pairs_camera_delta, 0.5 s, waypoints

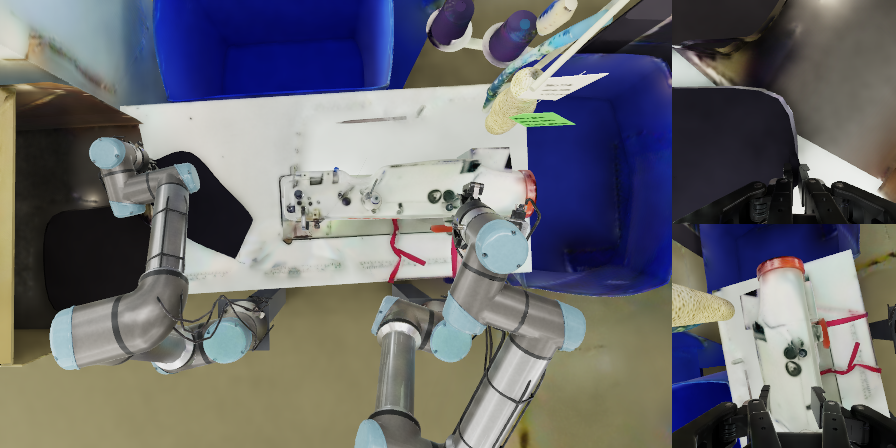R 271 -36 1001, 4 -24 97, -17 96 24, 44. L -566 -186 1398, -6 -6 100, -66 -75 -8, 9. Camera 1459, 0 -2 -100

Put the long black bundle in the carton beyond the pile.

R: position x=+0 y=+0 z=+0 grip=+1 | L: position x=-113 y=-34 z=+4 rotation rx=+7.9 ry=-9.8 rz=-15.6 grip=-9
